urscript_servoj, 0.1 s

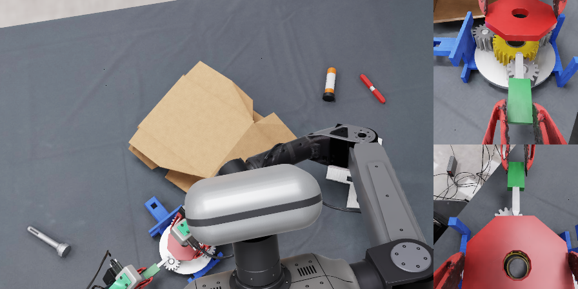R joints 11 164 -59 -19 -55 -19, 207 103 99, -34 62 -71, 87 49 1, 82. L joints 31 97 -36 -37 -16 99, 150 212 82, 39 -75 -53, -89 -46 0, 19. Camera -26 80 1287, 36 -8 -93, -22 -98 0
servoj([0.1892, 2.8588, -1.0298, -0.3233, -0.9669, -0.3343]) # right
rq_move(41) # right
servoj([0.5487, 1.6866, -0.6255, -0.6397, -0.2856, 1.7319]) # left
rq_move(205) # left

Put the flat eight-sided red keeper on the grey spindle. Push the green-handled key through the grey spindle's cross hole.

servoj([0.1748, 2.8493, -1.0393, -0.3292, -0.9558, -0.3463]) # right
rq_move(147) # right
rq_move(255) # left
